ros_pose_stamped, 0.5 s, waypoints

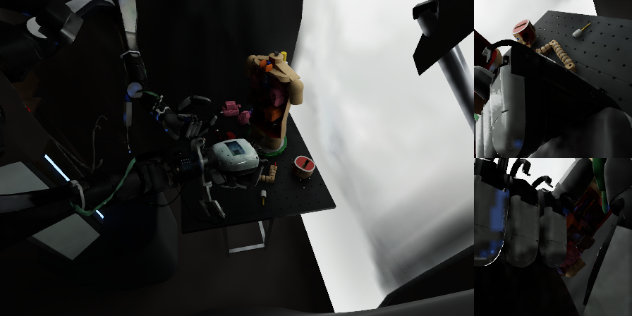R 432 -219 138, 13 62 -78, -96 -13 -26, 12, tips 52 97 72, 53 60 76, 28 80 14, 41 79 -2, 54 79 -14. L 397 25 173, 98 20 3, 19 -81 -56, 33, tips 39 -103 74, 39 -44 77, 23 -73 15, 37 -72 0, 52 -72 -12. Camera 352 -564 630, 14 64 -76, 97 -23 -2
right_pose: {position: {x: 0.4321, y: -0.2192, z: 0.1379}, orientation: {x: -0.735, y: 0.590, z: 0.153, w: 0.297}}
right_gripper: {position: 0.0122}
right_thumb: {thumb_x: 0.0520, thumb_y: 0.0969, thumb_z: 0.0717}
right_index: {index_x: 0.0530, index_y: 0.0596, index_z: 0.0762}
right_middle: {middle_x: 0.0276, middle_y: 0.0800, middle_z: 0.0143}
right_ring: {ring_x: 0.0407, ring_y: 0.0789, ring_z: -0.0018}
right_little: {little_x: 0.0541, little_y: 0.0788, little_z: -0.0141}
left_pose: {position: {x: 0.3968, y: 0.0252, z: 0.1731}, orientation: {x: -0.682, y: 0.134, z: -0.662, w: 0.279}}
left_gripper: {position: 0.0327}
left_thumb: {thumb_x: 0.0386, thumb_y: -0.1030, thumb_z: 0.0744}
left_index: {index_x: 0.0386, index_y: -0.0438, index_z: 0.0766}
left_middle: {middle_x: 0.0233, middle_y: -0.0727, middle_z: 0.0150}
left_ring: {ring_x: 0.0374, ring_y: -0.0723, ring_z: 0.0004}
left_little: {little_x: 0.0525, little_y: -0.0722, little_z: -0.0121}

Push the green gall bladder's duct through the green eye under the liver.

right_pose: {position: {x: 0.4269, y: -0.1955, z: 0.1827}, orientation: {x: -0.520, y: 0.653, z: 0.308, w: 0.456}}
right_gripper: {position: 0.0000}
right_thumb: {thumb_x: 0.0520, thumb_y: 0.0972, thumb_z: 0.0718}
left_pose: {position: {x: 0.3163, y: -0.0652, z: 0.1632}, orientation: {x: -0.613, y: 0.388, z: -0.678, w: 0.118}}
left_gripper: {position: 0.0303}
left_thumb: {thumb_x: 0.0386, thumb_y: -0.1032, thumb_z: 0.0744}
left_index: {index_x: 0.0386, index_y: -0.0437, index_z: 0.0767}
